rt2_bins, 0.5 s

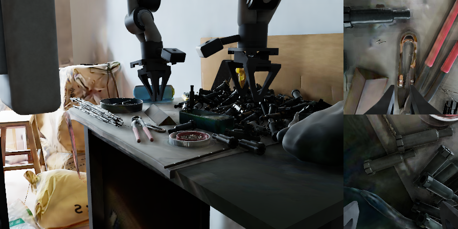R 339 -294 115, 0 0 -100, 42 91 0, 75. L 274 -49 84, -1 -18 -98, -100 -1 1, 14. Camera -178 -750 210, 57 80 -20, 82 -58 0

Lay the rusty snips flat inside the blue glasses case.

0 128 128 128 128 128 128 40 130 126 118 128 128 126 215
